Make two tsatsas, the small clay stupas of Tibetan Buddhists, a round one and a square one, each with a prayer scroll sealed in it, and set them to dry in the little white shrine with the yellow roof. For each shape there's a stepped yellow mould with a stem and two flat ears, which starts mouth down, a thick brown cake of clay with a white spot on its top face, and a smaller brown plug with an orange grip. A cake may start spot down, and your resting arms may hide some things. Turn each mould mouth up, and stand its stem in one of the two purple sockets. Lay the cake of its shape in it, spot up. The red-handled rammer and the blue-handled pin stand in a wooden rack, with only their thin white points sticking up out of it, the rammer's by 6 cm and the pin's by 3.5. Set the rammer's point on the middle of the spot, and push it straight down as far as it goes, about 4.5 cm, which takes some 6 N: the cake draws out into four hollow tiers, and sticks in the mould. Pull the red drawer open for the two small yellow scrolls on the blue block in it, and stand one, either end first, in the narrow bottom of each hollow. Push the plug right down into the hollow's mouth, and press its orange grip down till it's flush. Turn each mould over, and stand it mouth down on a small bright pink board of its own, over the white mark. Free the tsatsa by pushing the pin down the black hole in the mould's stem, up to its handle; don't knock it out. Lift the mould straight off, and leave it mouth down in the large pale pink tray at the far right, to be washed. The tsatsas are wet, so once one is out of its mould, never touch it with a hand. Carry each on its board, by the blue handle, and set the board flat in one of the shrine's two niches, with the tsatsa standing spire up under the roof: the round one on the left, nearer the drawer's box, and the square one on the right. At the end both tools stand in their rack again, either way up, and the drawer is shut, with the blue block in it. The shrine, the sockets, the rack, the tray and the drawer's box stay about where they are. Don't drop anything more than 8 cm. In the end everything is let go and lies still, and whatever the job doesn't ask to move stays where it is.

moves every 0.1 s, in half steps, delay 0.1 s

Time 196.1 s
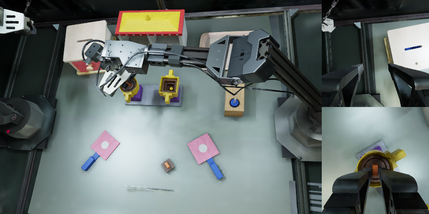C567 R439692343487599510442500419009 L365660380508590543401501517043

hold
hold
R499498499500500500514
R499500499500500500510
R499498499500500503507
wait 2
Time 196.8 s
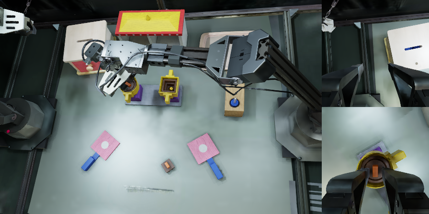C567 R438692343486598510442500419018 L365660380508590543401501517043

R504498499
R504484499
R504470499
R501456499
R497446500
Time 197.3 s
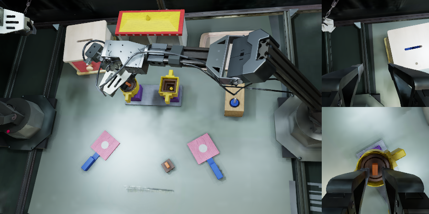C567 R440691342488599509442501419018 L365660380508590543401501517043

R493452501501500504495
R493462504501500504495
R493472501
R491478503503500506500
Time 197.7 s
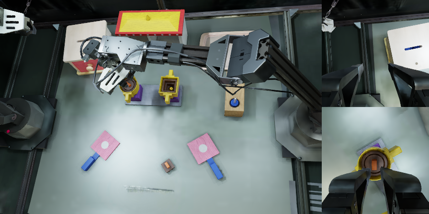C567 R440688342489599509441501419014 L365660380508590543401501517043

R491480503503500506500
R493480501
R493482501501500504487
R496484501501500504487
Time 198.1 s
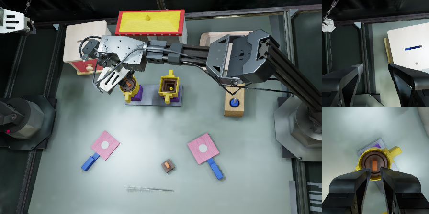C567 R439687343488599509441501419004 L365660380508590543401501517043

R497488500
R499492499
hold
hold
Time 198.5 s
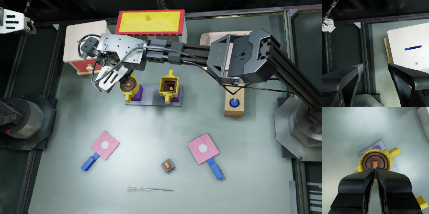C567 R439685343487599510441500419000 L365660380508590543401501517043

R500512500
R500522500
R503524497
R506526497
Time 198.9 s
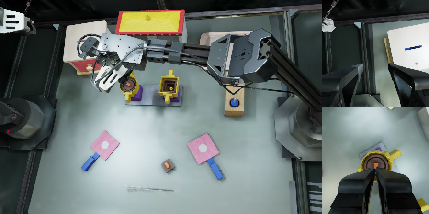C567 R438686343485598510442499419000 L365660380508590543401501517043

R506530497
R504524496
R506524500
R506526497
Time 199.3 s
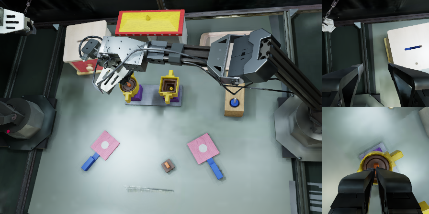C567 R438688343485598510442499419000 L365660380508590543401501517043

R506526497
R507526499
R507530496
R507526499
